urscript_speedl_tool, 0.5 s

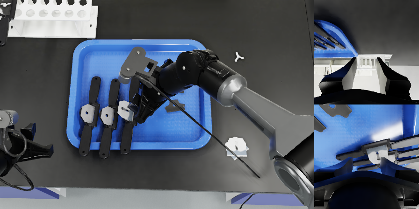R -39 784 313, -51 86 8, -42 -17 -89, 53. L -278 729 223, 9 69 72, -99 2 11, 38. Camera 846, 0 94 35, 100 0 0

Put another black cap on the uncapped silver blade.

speedl(in_tool([0.000, -0.079, -0.007, 0.35, 0.10, 0.56]), a=5) # right
rq_move(83) # right
speedl(in_tool([0.000, 0.000, 0.000, 0.00, 0.00, 0.00]), a=5) # left
rq_move(140) # left
